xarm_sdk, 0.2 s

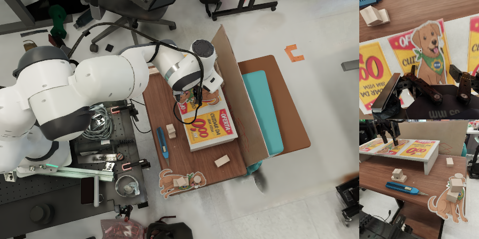R 633 110 94, 0 0 -100, 16 99 0, 77. Camera 459 -324 1159, 7 30 -95, 98 -21 1
arm.set_servo_cartesian([632.7, 109.8, 93.9, 179.8, -0.1, 171.0])
arm.set_gripper_position(746)

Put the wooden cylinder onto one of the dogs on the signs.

arm.set_servo_cartesian([622.3, 68.2, 119.0, 179.8, -0.1, 170.5])
arm.set_gripper_position(547)
